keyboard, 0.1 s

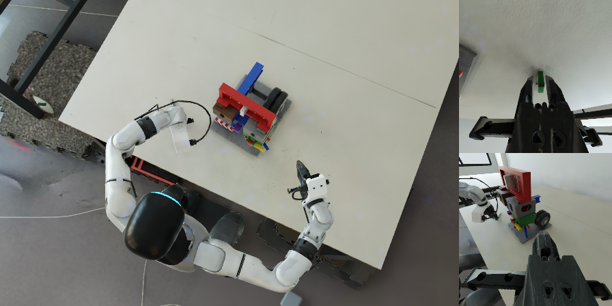R 202 1178 245, -30 20 93, 95 0 31, 0. L -173 1371 432, -6 97 22, -96 0 -28, 22. Camera 1398, 0 97 23, 100 0 0

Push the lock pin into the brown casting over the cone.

-
